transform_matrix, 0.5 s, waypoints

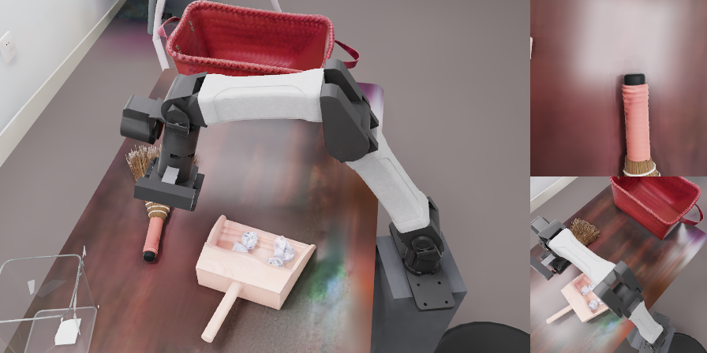R 462 -134 95, 26 17 -95, 95 -22 22, 50. Camera 358 516 837, -8 -68 -73, -99 11 0
matrix: 0.169 0.950 0.261 0.462 0.961 -0.218 0.173 -0.134 0.221 0.221 -0.950 0.095; gripper: 0.050

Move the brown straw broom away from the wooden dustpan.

matrix: 0.089 0.957 0.278 0.484 0.986 -0.124 0.114 -0.140 0.143 0.264 -0.954 0.096
